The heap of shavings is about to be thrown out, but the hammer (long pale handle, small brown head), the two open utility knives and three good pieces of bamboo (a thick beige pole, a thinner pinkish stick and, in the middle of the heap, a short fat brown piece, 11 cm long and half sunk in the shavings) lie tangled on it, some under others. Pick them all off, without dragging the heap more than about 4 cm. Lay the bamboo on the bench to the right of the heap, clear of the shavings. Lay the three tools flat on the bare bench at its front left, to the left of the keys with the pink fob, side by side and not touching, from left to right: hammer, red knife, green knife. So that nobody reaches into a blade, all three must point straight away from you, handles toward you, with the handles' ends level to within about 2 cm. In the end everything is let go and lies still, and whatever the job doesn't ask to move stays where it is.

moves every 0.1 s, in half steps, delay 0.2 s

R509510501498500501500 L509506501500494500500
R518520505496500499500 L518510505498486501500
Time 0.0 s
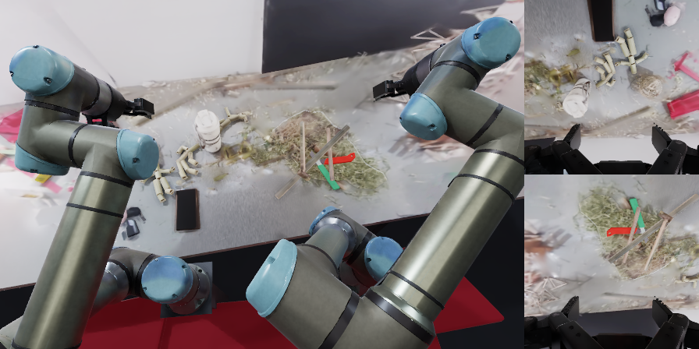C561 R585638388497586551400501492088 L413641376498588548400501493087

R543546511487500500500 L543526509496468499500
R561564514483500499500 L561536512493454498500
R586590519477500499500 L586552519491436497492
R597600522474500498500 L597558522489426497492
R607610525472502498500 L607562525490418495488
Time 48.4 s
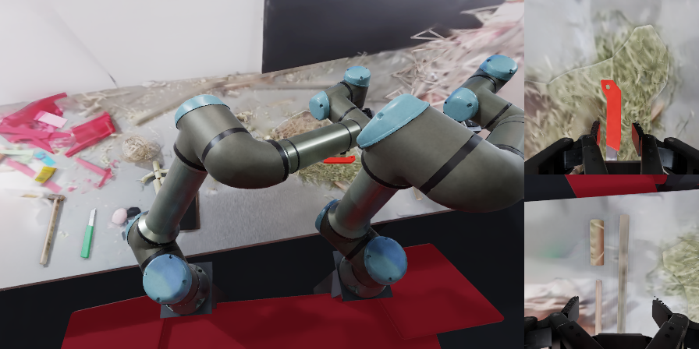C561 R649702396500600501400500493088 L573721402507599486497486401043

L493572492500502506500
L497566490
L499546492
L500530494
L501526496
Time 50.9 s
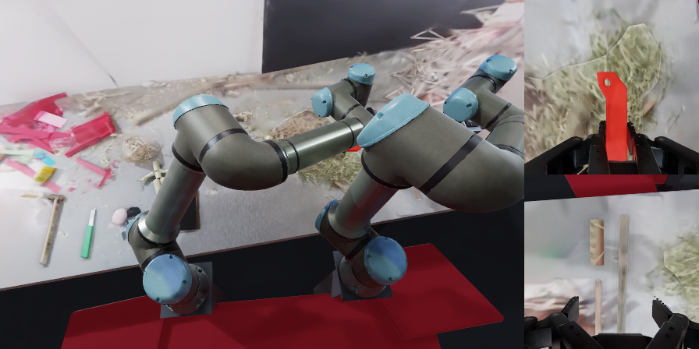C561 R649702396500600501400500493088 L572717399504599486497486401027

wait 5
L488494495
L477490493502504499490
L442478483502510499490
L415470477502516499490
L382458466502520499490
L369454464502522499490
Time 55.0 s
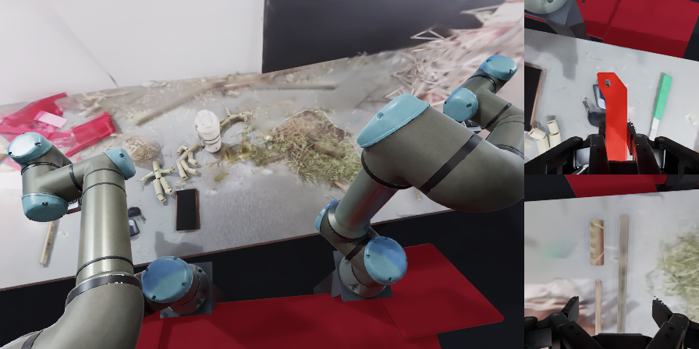C561 R649702396500600501400500493088 L366704336499600497405498468027

L358548457501520497490
L358550457501518497490
L374572460499516498490
L386592465499514498490
L430614478499510498490
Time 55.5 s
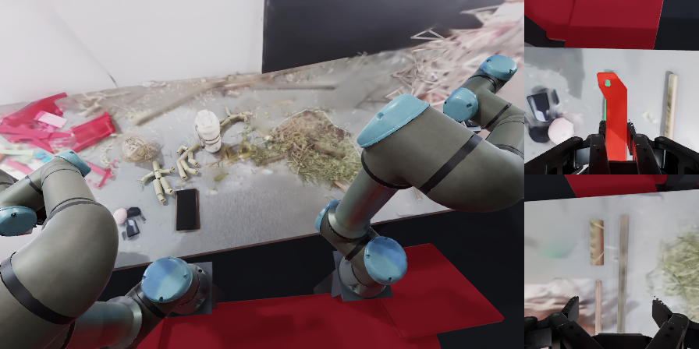C561 R649702396500600501400500493088 L334714326500600498401499483027

L465622488
L497602497
L499578498
L500546500
L502534499
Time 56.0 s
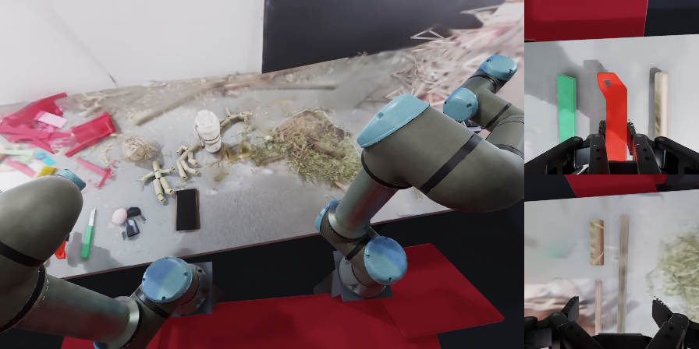C561 R649702396500600501400500493088 L322738322500600498401500489027

L501516497500500500518
L501508497500500500518
L500502500500500500518
L500502500500500500510
hold
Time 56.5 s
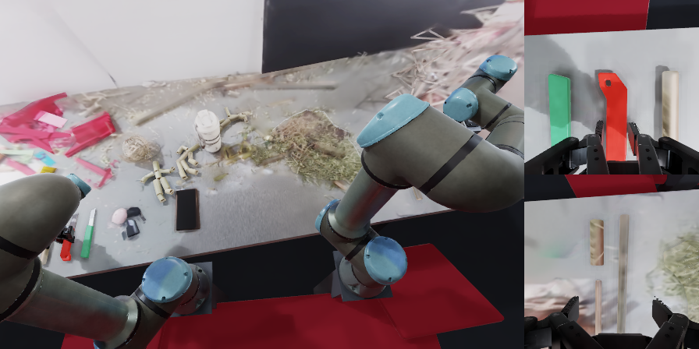C561 R649702396500600501400500493088 L322743322500600498401500489039

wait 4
L500490500
L500480500
L500450500
L498426501
L498394501500500500523
L498380501500500500523
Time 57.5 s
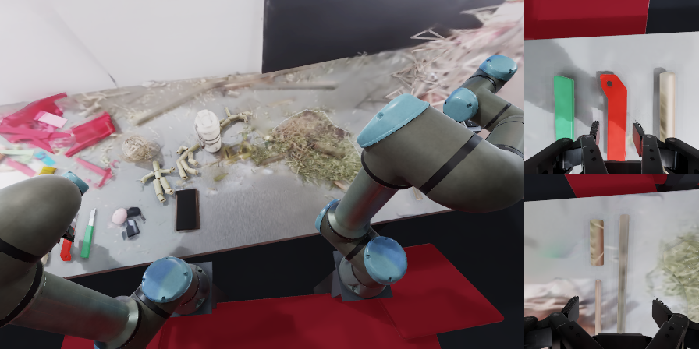C561 R649702396500600501400500493088 L322738322500600498401500489044

L496386501500500500537
L498402501501500502523
L498434501501500502519
L498452501501500502506
L499480503502500499505
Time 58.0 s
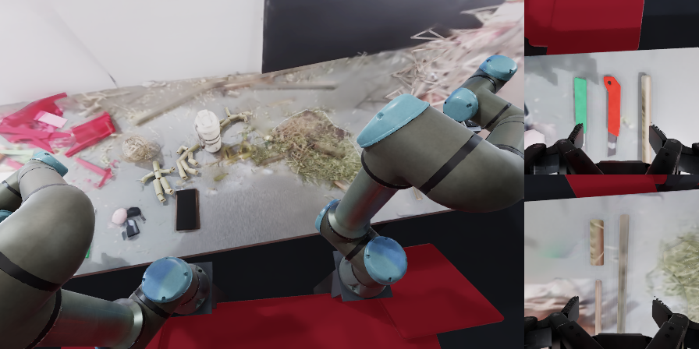C561 R649702396500600501400500493088 L322715322500600498401500489082

L499488503
hold
hold
hold
hold
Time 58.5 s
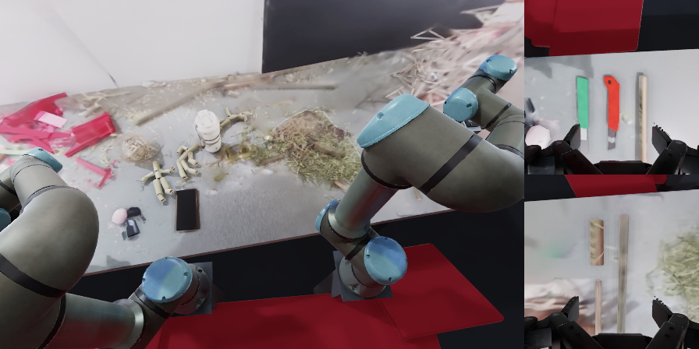C561 R649702396500600501400500493088 L322711322500600498401500489087

hold
hold
hold
hold
hold
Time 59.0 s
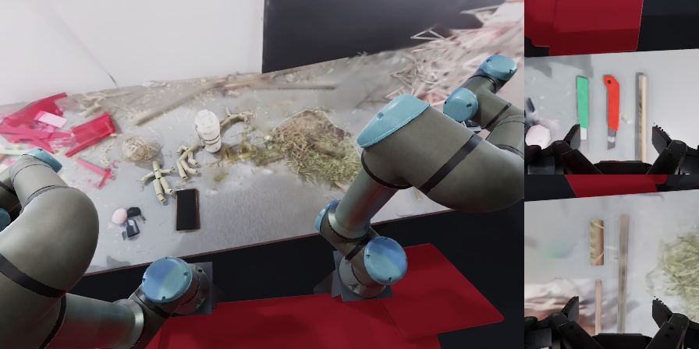C561 R649702396500600501400500493088 L322711322500600499401500489087

hold
hold
hold
hold
hold
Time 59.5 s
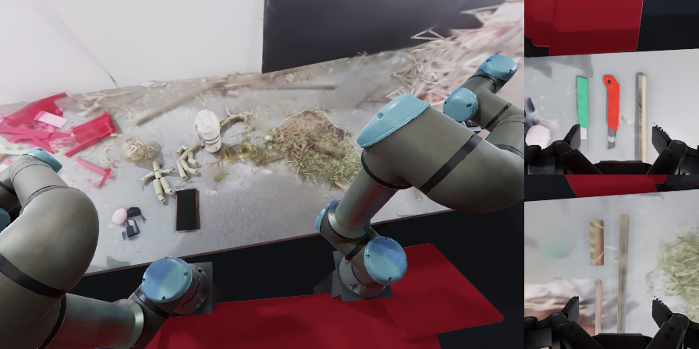C561 R649702396500600501400500493088 L322711322500600499401500489087

done
